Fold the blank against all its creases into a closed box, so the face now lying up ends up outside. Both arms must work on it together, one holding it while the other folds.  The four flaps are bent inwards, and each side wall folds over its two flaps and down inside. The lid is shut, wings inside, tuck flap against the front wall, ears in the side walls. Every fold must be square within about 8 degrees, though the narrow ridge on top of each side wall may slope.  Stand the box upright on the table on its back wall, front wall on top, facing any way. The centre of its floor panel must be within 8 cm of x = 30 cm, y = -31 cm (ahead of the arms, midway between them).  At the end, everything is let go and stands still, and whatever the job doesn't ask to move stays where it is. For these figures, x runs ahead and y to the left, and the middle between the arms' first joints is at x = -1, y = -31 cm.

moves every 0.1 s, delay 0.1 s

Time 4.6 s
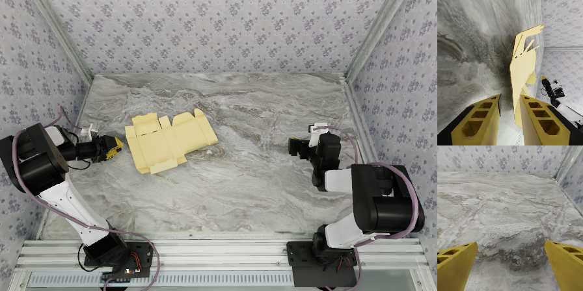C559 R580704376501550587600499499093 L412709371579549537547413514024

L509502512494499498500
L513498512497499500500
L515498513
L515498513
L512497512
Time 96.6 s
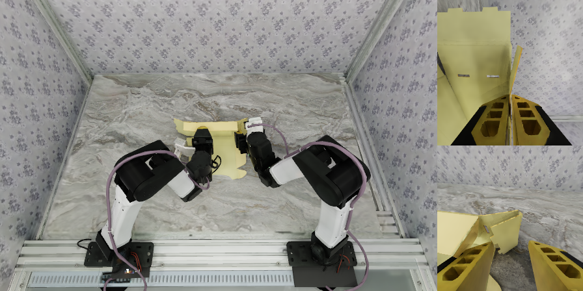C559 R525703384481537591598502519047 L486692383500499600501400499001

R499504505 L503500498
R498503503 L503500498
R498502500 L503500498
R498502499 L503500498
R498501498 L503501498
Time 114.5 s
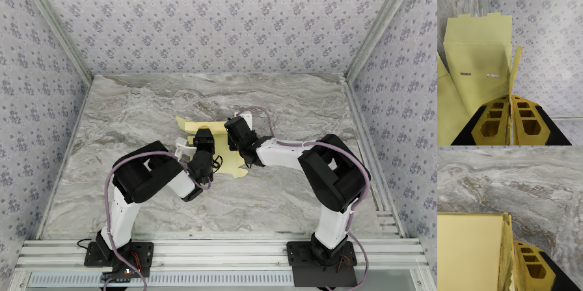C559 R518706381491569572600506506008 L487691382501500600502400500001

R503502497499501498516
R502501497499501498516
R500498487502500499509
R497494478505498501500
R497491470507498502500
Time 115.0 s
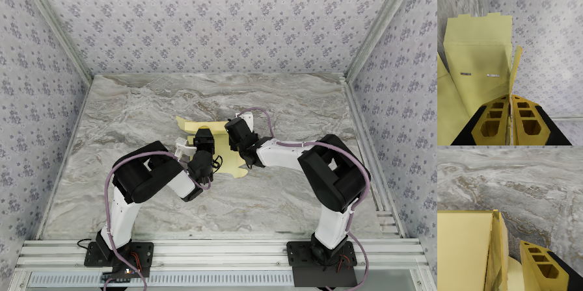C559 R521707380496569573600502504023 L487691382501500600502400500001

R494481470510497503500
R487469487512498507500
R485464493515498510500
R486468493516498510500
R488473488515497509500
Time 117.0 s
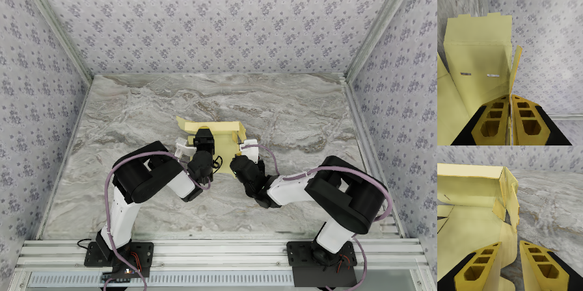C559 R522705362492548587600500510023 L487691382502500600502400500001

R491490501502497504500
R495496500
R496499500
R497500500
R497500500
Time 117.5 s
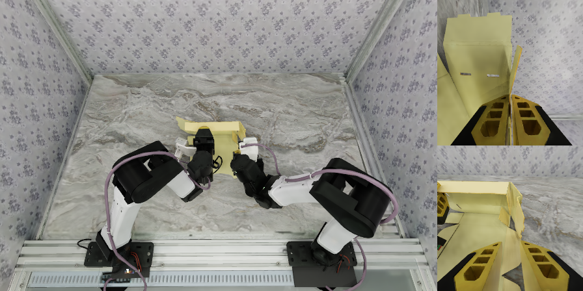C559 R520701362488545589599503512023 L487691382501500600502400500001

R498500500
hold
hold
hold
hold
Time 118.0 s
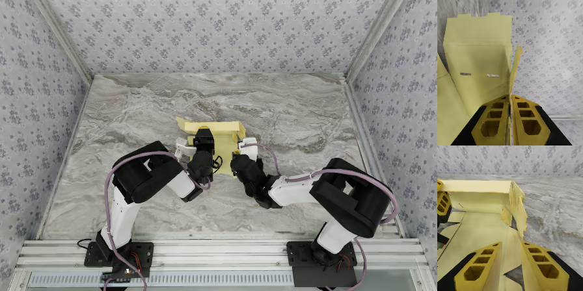C559 R520702362487546588599504513023 L487691382501500600502400500001

R500503503502503500540
R499506505504505500540
R499510507505507500526
R500514507506509499506
R501514516505509499500
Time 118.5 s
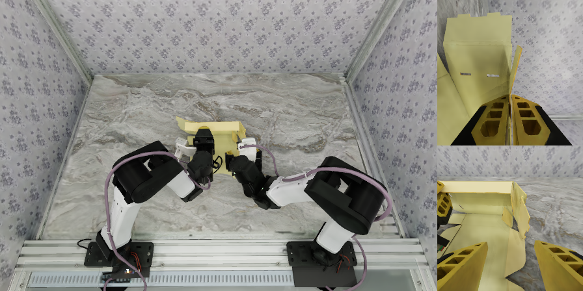C559 R519703362488543589599504512065 L487691382501500600502400500001

R501510526505509501500
R500508533504509502500
R503509536503508501500
R504510533502506500500
R504511530501504499500
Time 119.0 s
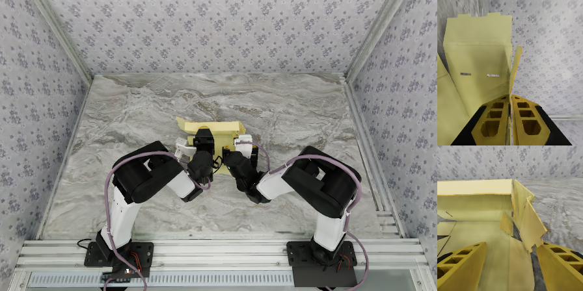C559 R518706371494540592600505505067 L487691382501500600502400500001

R501511527
R499512526
R499511519
R499512511
R500512505
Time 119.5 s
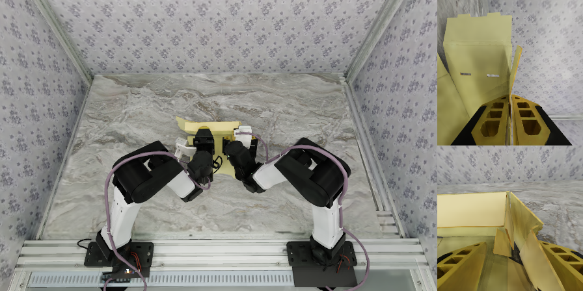C559 R518707380496538592600505502067 L487691382501500600502400500001

R500512504
R500512504498500498468
R500511504498501499468
R501510503498501499460
R501506501499501499472
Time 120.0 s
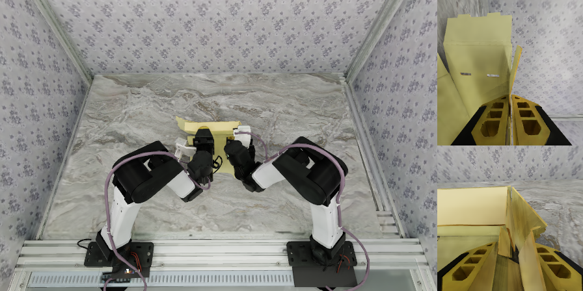C559 R518708381496539592600504502031 L487691382501500600502400500001

R500504500499500500483
R499502499
hold
R499501499
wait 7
R498501499500500500519
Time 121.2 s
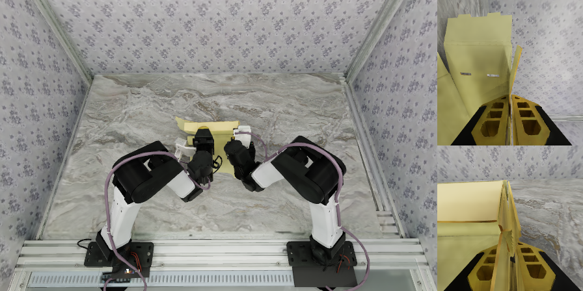C559 R518709381497539592600504502007 L487691382500500600501400500001

R497500498500500500519
R499495486500499499510
R501491474
R502491475
R507486472501499499500
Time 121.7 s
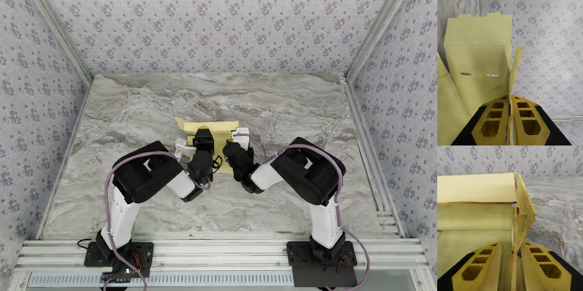C559 R516710379494541591600504504025 L487691382500500600501400500001

R511483476
R514484474502501499500
R511486481503502499500
R512489483503502499500
R514491485502502498500
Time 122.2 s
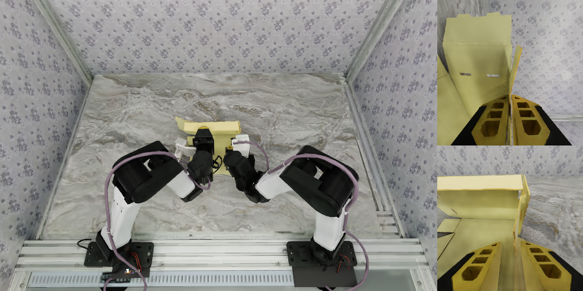C559 R515707370488541590599505511025 L487691382500500600502400500001

R514490484502502498500
R512487486503502499500
R512488487503502499500
R513491487503502499500
R514491487503502499500
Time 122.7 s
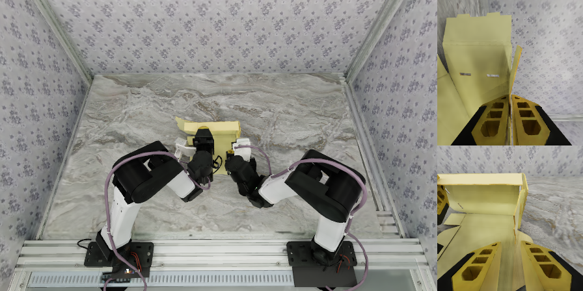C559 R515706365486542590599504514025 L487691382500500600502400500001

R513490489503502499500
R511488492504503499500
R510489495504503500500
R511490496503503499500
R512491497503504499500
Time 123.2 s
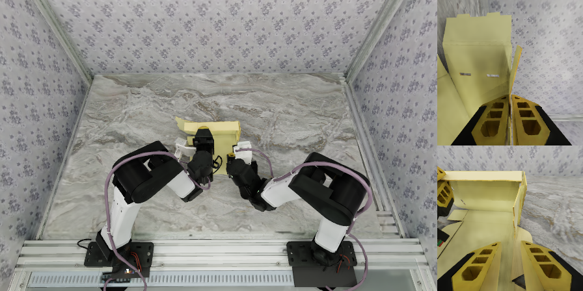C559 R516706362485542589599504515025 L487691382500500600502400500001

R511491497503504499500
R511491497503504499500
R510492498503503499500
R507496498502502499500
R504499499
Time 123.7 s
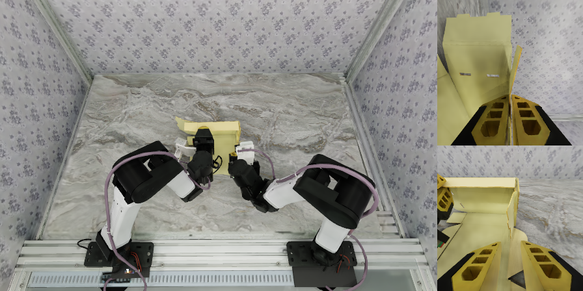C559 R518704362487540591599503513025 L487691382500500600502400500001

hold
hold
hold
hold
R502500503501497500474
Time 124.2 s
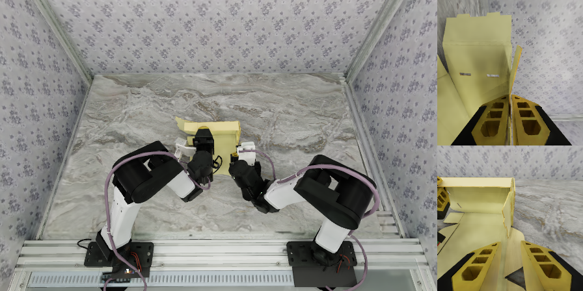C559 R519704362488540591599503512025 L487691382500500600502400500001

R505501506502494500474
R507502508502492500491 L500499500
R506502511502490501500
R499500519502491502500
R493500525501492502500
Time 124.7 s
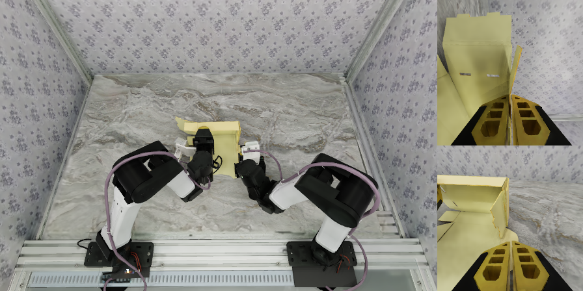C559 R523704363485538591599501516000 L487691382501500600502400500001

R486501523500493501500
R479501521500492501500
R473498512500489502500
R473500506500488501500
R479501504499490501500
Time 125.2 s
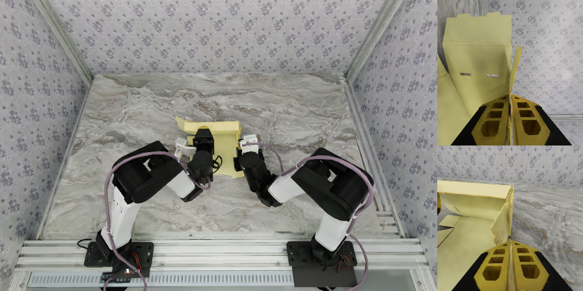C559 R520704368480537591598500522000 L487691382501500600502400500001

R478500506500490501500
R478500508500490502500
R477500508500490501500
R478500508500491501500
R481500508500492502500
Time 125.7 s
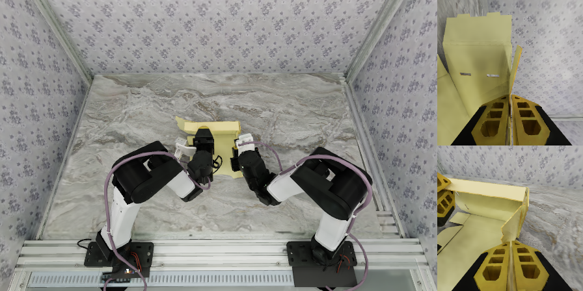C559 R516704369473538589596499529000 L487691382501500600502400500001

R485501510499494502500
R488502511499495502500
R490502513499496501500
R492504512499497501500
R493505509499497501500
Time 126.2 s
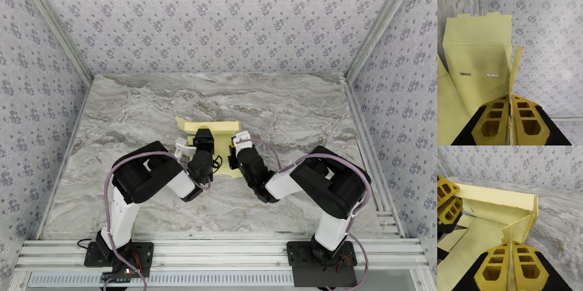C559 R513702370470536588595500533000 L487691382501500600502400500001

R493506507498497501500
R493505507498497501500
R493504507499497501500
R494504507499497501500
R495504506
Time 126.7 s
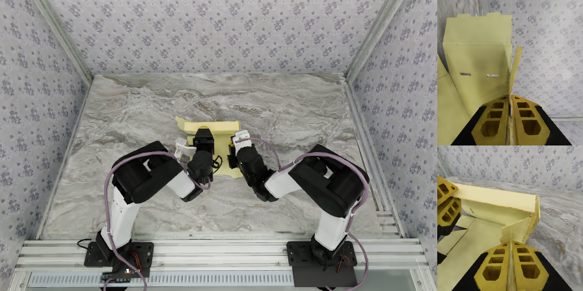C559 R513703371469537588594500533000 L487691382501500600502400500001

R496502503
R497499502
R498498501
hold
hold
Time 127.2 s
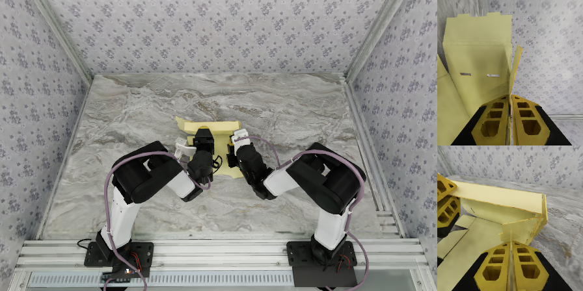C559 R512704372467538586594501535000 L487691382501500600502400500001

hold
R501499498500507501500
R502500495500513501500
R507501494500518501539
R514504492498521501539
R525508494497524500525
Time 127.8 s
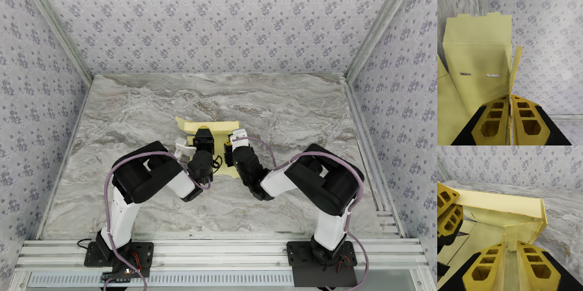C559 R511702372473535589596503528025 L487691382501500600502400500001

R531509496497526500500
R525506502498520499500
R517504507498514499500
R511504511498509498500
R509506512498506498500
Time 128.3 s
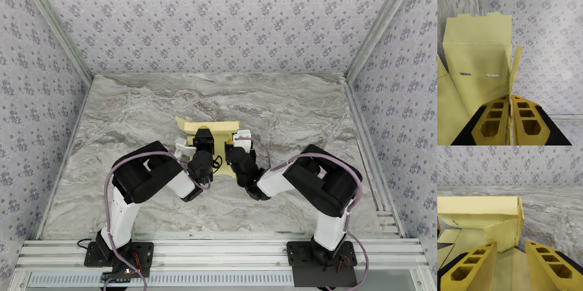C559 R516702373489536593599505510038 L487691382501500600502400500001

R511507514498505497500
R510508512497504497500
R506506509497503497500
R503506506497501497500
R502508505497500497500
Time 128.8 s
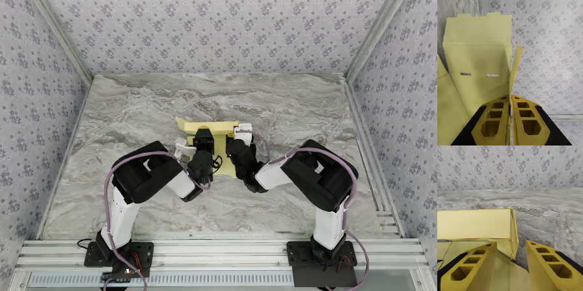C559 R517701380493535594600506505038 L487691382501500600502400500001

R504510505497500496500
R503509505497500496500
R502507503497500497476
R500506500497500497476
R501507498497500497486
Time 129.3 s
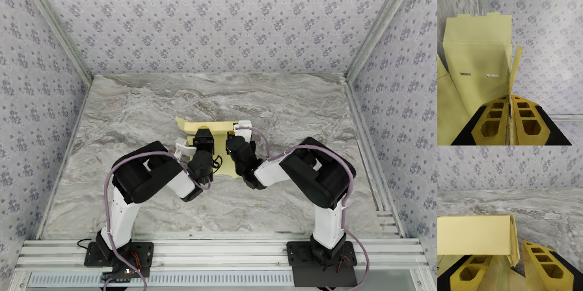C559 R517702382493535593600506505028 L487691382501500600502400500001

R501508498497501497500
R501509497497501496500
R501509497497500497500
R501509497497500497486
R501508496497500497486
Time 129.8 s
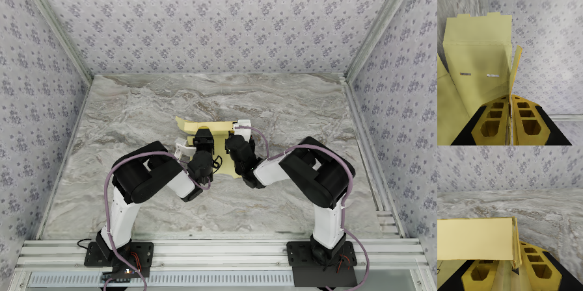C559 R516701383493535594600506505014 L487691382501500600502400500001

R500508496497500497495
R499508496497500499495
R500508496497500499495
R500508497497501499495
R501508497497501499495
R502508497497501499495
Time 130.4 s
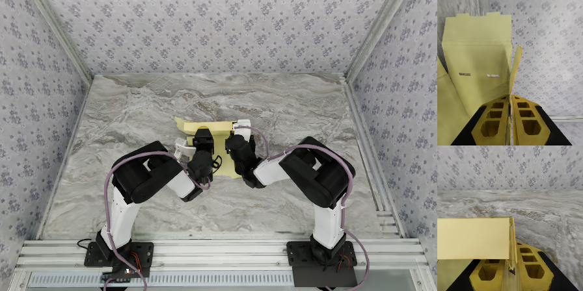C559 R517701383494535594600504505005 L487691382500500600502400500001

R502507497497500499495
R502507497
R502507497
R502507497
R502507497
R502507497 L501499500500501500519
R502507497 L501499500500501500519
R502507497 L501499500500501500513
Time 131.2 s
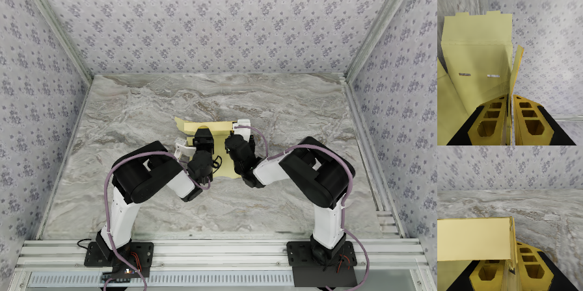C559 R517701383495535594600504504005 L487692382501501600503400500012

R501507497498499498496 L500497500
R501507497498499498496 L499496500
R501507497498499497496 L498496500
R501507497498499497496 L498496491
R501507497498499497496 L499496483
R502506497498499498496 L499495476502499498500
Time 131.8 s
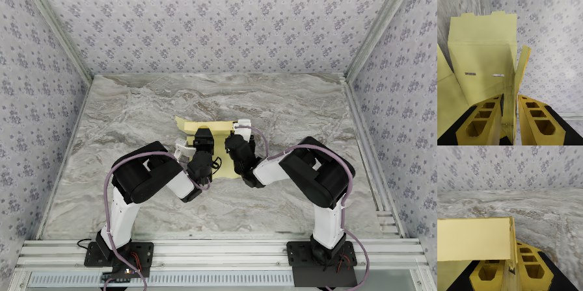C559 R517701383495535594600505503005 L487693381502502600504400502018

R502506498498499498496 L500493473502498497500
R501505498 L492490479502501503482
R500505497 L483486486501504508482
R500505497 L478481492502508512494
R501505497 L481479496501512514500
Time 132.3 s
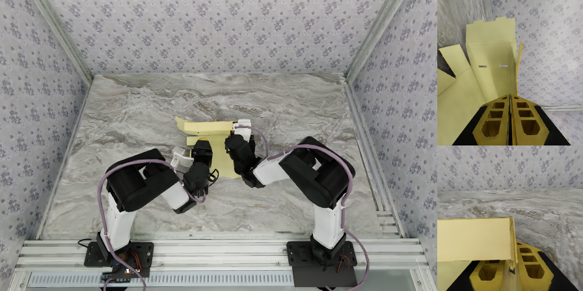C559 R517701383495535594600505503005 L487694372507505600511401504000

R501505498 L485483497500515517500
R501505498 L489487496499517519500
R500505497 L490493494498517521500
R500505497 L491497493497518523500
R500505497 L491498493496518523500
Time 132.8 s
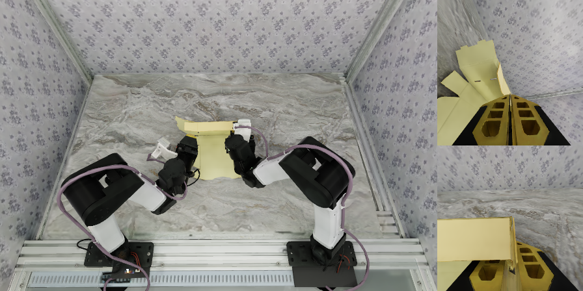C559 R517701383495535594600505503005 L477685369522507597532405500000

R501505498 L490499493496519524500
R501505498 L490500492495519524500
R501505498 L491504490494519525500
R501502497 L495508494498520523500
R501500497 L499512497502521522500
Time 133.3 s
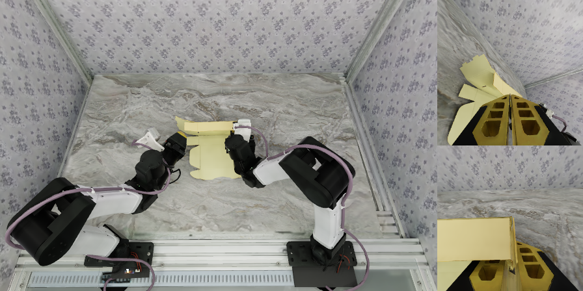C559 R517701383495535594600505503005 L470679367537516591554416492000

R501498497498499498496 L501514501505522520500
R501495498497499498496 L503509501509523518500
R501493498497499498496 L504504503511524517500
R502491497497499499496 L505499503513524516500
R502488497 L506491504516525514500
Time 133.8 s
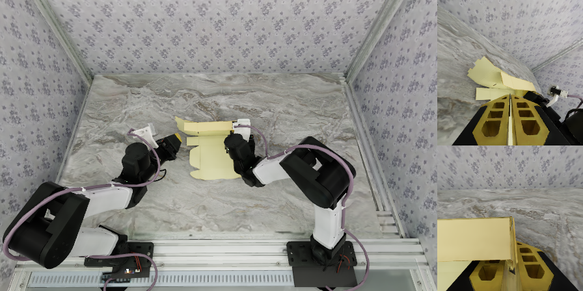C559 R517701383496537593600504503005 L467684368553524582569432475000

R502486498 L506486505518525513500
R502483499 L506482508519525513500
R503481500 L506480510520525513500
R502478501501501501496 L505482510519525513500
R502476502 L504489508517524514500
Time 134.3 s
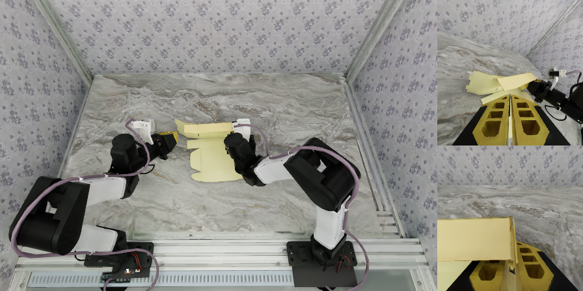C559 R517702382495541591600502505005 L466682369569522569569450447000

R502473503502501502496 L502494506515524515500
R503472504503501501496 L502497505514524515500
R503469505504501501496 L500498506513524515500
R503467506505501501496 L499501505512523515500
R503465507505501501496 L498503504511523514500
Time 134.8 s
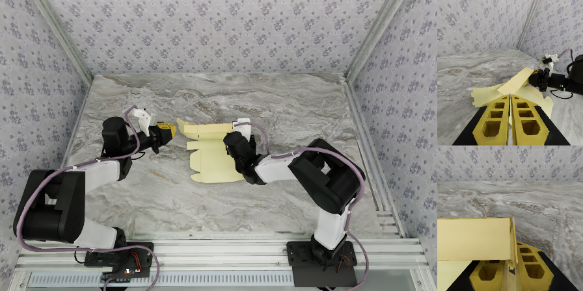C559 R517702381494545589600503505005 L465678372581524554559475423000

R503463507506502501496 L498504503510523514500
R504461508507502501495 L497506503510523514500
R504460509507502502496 L496506502509523514500
R503461509508502502496 L498508498505517510500
R502462510508502503496 L499510495500511505500
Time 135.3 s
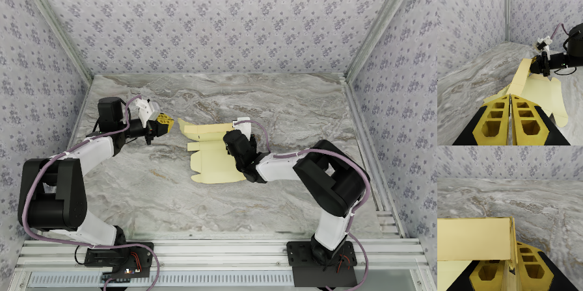C559 R518701380495548588600501505005 L464676376587532538540500408000

R502462510509502503495 L500511492497507501500
R502463510509502503496 L500508497496504499500
R502463510509502504496 L499504501497502498500
R502463510510502504495 L499503503497502498500
R501464510510502504495 L499501503497501498500
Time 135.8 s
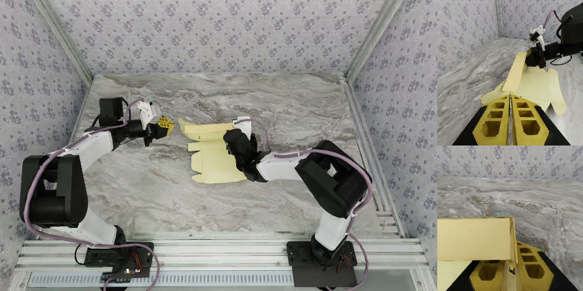C559 R518700380496549587600500505005 L464679373588536532533502406000

R498468509509502505495 L499499503
R497476508508502504496 L500498501
R498485506506502504495
R500492504504502503495
R500496502502501502495
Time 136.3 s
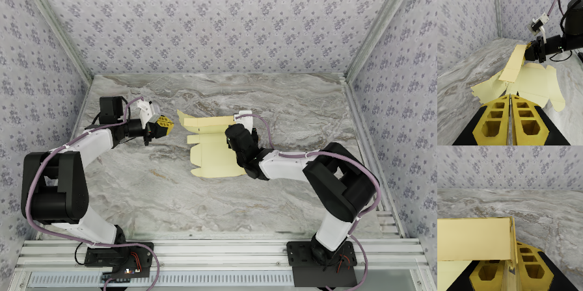C559 R518692382495543590600502504005 L463679374589535530532500405000

R500498501
hold
hold
hold
hold
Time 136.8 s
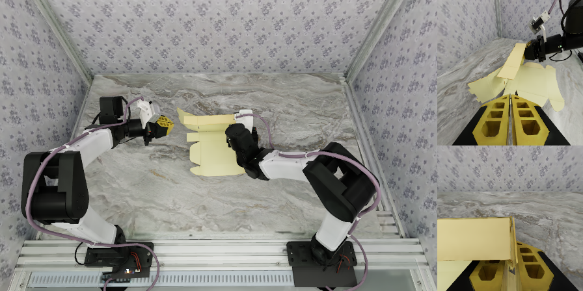C559 R518691382495541591600503504005 L463679374589535530532500405000

hold
L511483506501498500500
L522466511503496500500
L534469515504496501500
L542477517506496502500
L533485516506495502500
L516499515506494502500
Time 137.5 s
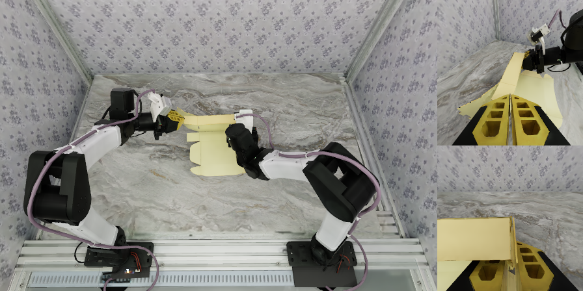C559 R518691383495541591600503504005 L474674376589535528531497405000

L502511515506494502500
L496522513506494502500
L495530509505495502500
L497531506504495502500
L500528506504496502500
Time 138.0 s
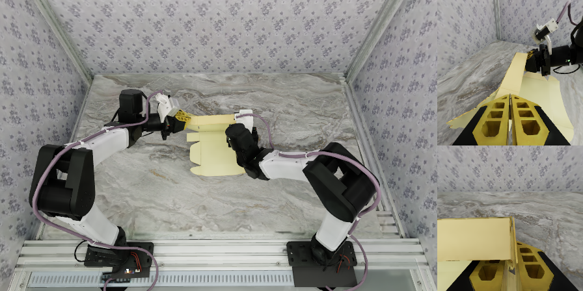C559 R518691383495541591600503504005 L477678378589535530532498405000

L503523507505496502500
L506522506506496502500
L494527504505496502500
L482531501505497502500
L478527501505497502500
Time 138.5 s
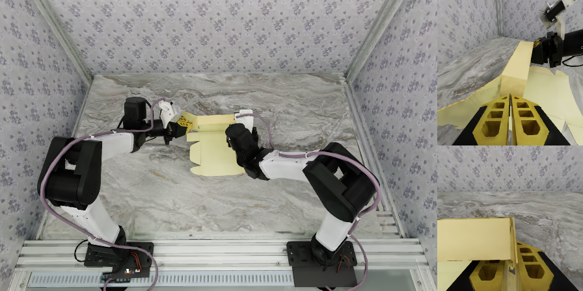C559 R518691383495541591600503504005 L477688379588535531534498406000

L476530500506498501500
L480533498507501501500
L486531495506502501500
L493536495506502501500
L499536495507502501500
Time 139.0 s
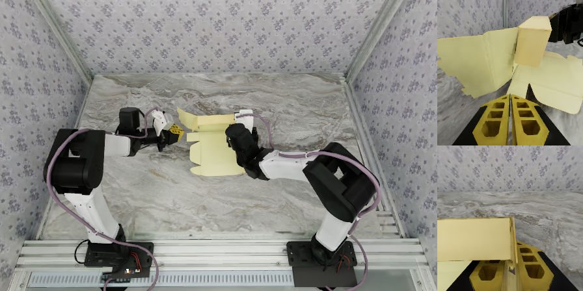C559 R518691383495541591600503504005 L468701381587536534538496408000

L502532496507502501500
L509519496507502501500
L515504498508502501500
L521497499508501501500
L524499499506501501500
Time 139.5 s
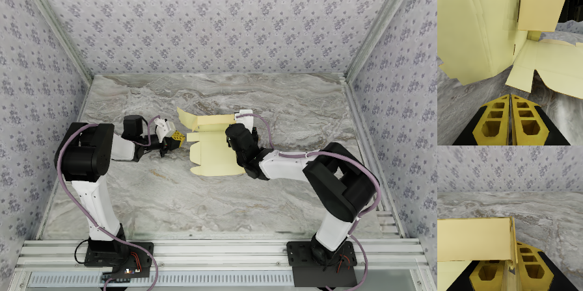C559 R518691383495541591600503504005 L468710381587536533537497407000

L517495499504499501500
L509490501503497502500
L504484502503496502500
L504477502504496502500
L508471502504497502500
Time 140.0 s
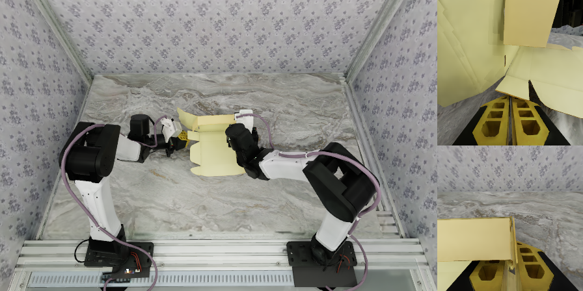C559 R518691383495541591600503504005 L475709380589534531534498406000

L512471501504498502500
L513478501503498502500
L512483502503497502500
L511485504503496502500
L510484505504496502500
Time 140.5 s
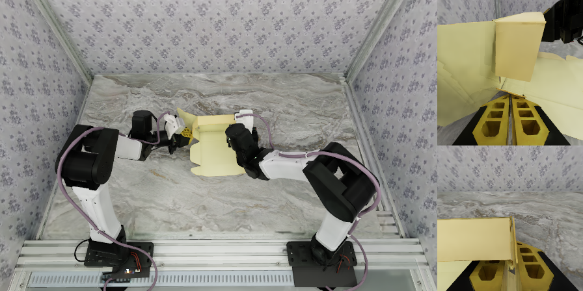C559 R518691383495541591600503504005 L478702379589534531533499406000

L508484505504496502500
L504484506505496502500
L488483505505497502500
L473482504505497502500
L476465503506497502500
